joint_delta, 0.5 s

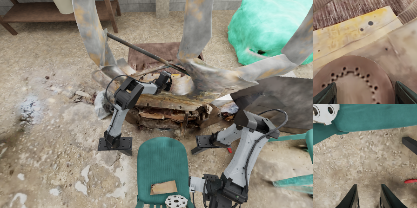R joints 153 87 60 -60 2 72, -234 -186 592, -4 6 -100, 99 -16 -5, 24. L joints -40 129 80 8 -10 -10, 453 -35 520, 67 -34 -66, -44 -90 2, 61. Camera -166 47 1362, 46 0 -89, -2 -100 -1

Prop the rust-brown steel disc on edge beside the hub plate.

R614443477413622727501 L500492501502503493499
